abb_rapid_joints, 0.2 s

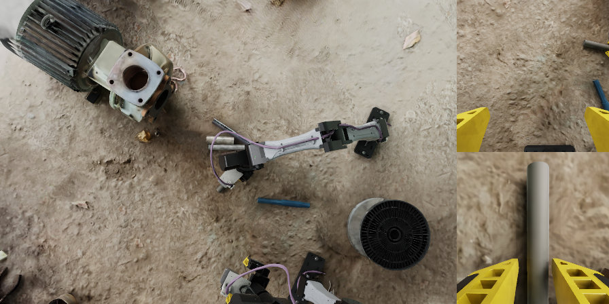R joints 38 144 123 -51 -14 -34, 415 63 25, 10 38 -92, 96 -28 -1, 33. L joints 12 76 98 -84 6 12, 272 352 311, 47 0 -88, -2 -100 -1, 94. Camera 422 111 1404, 4 -8 -100, -90 -43 0
T_ROB_R: MoveAbsJ [37.9,144.0,123.0,-50.7,-13.6,-33.5], vmax, fine, tool0;
T_ROB_R: g_MoveTo 32.8;
T_ROB_L: MoveAbsJ [12.2,76.2,97.6,-83.6,5.8,12.3], vmax, fine, tool0;
T_ROB_L: g_MoveTo 94.4;

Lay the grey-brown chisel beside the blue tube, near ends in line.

T_ROB_R: MoveAbsJ [38.1,144.8,122.4,-48.4,-13.3,-33.3], vmax, fine, tool0;
T_ROB_R: g_MoveTo 32.4;
